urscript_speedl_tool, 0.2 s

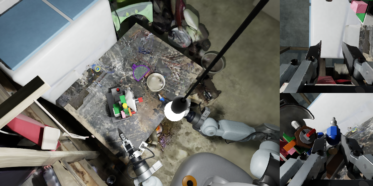R 127 930 280, -87 -15 47, 28 64 72, 20. L -98 857 106, -53 1 85, 2 100 0, 31. Camera 1099, 0 94 33, 100 0 0

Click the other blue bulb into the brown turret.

speedl(in_tool([-0.110, -0.096, 0.051, 0.01, 0.33, 0.25]), a=5) # right
rq_move(255) # right
speedl(in_tool([0.000, 0.000, 0.000, 0.00, 0.00, 0.00]), a=5) # left
rq_move(170) # left
